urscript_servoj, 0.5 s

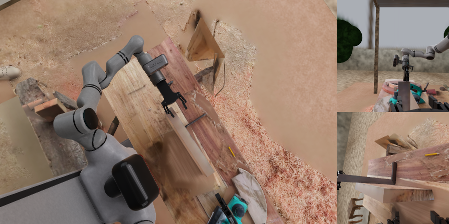R joints 19 69 -86 -52 -68 -106 157, 286 -279 222, 5 79 -61, 14 -61 -78, 64. L joints -22 -92 85 48 50 103 -80, 311 131 297, 6 -100 0, -100 -6 3, 58. Camera 216 41 1247, 6 11 -99, 87 -49 0
servoj([0.3388, 1.2062, -1.4952, -0.9003, -1.1795, -1.8414, 2.7454]) # right
rq_move(0) # right
servoj([-0.3827, -1.5971, 1.4762, 0.8421, 0.8754, 1.7966, -1.3978]) # left
rq_move(26) # left

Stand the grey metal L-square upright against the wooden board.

servoj([-0.3794, -1.5889, 1.4724, 0.8451, 0.8702, 1.8004, -1.4028]) # left
rq_move(25) # left
